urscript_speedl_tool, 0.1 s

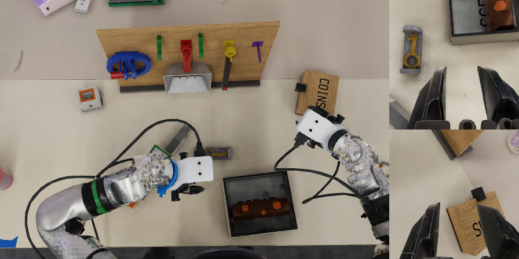R 243 858 293, -39 62 68, 51 -47 72, 37. L 12 871 151, 58 81 3, 6 -1 -100, 30. Camera 959, 0 96 29, 100 0 0

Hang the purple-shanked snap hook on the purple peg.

speedl(in_tool([-0.211, -0.117, -0.097, 0.90, -0.67, -1.25]), a=5) # right
rq_move(128) # right
speedl(in_tool([0.013, -0.090, 0.063, -0.21, -0.61, 0.01]), a=5) # left
rq_move(179) # left
